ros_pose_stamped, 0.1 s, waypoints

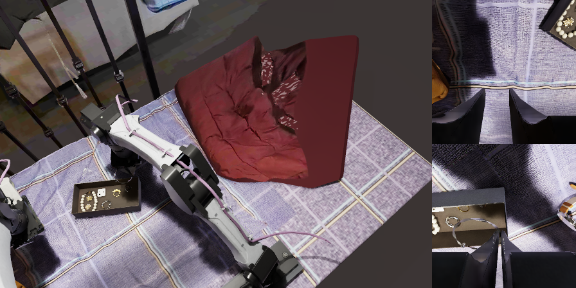R 449 -84 109, 14 -9 -99, -56 -83 0, 3. L 417 203 146, 37 0 -93, 0 -100 0, 27. Camera -37 -30 958, 41 -31 -86, -60 -80 0
right_pose: {position: {x: 0.4489, y: -0.0837, z: 0.1088}, orientation: {x: 0.952, y: -0.293, z: 0.081, w: 0.024}}
right_gripper: {position: 0.0029}
left_pose: {position: {x: 0.4169, y: 0.2035, z: 0.1458}, orientation: {x: 0.982, y: -0.002, z: 0.187, w: 0.001}}
left_gripper: {position: 0.0268}

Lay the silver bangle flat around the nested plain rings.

right_pose: {position: {x: 0.4438, y: -0.0388, z: 0.1088}, orientation: {x: 0.956, y: -0.279, z: 0.091, w: 0.000}}
right_gripper: {position: 0.0000}
left_pose: {position: {x: 0.4171, y: 0.2036, z: 0.1459}, orientation: {x: 0.981, y: -0.007, z: 0.192, w: 0.003}}
left_gripper: {position: 0.0261}
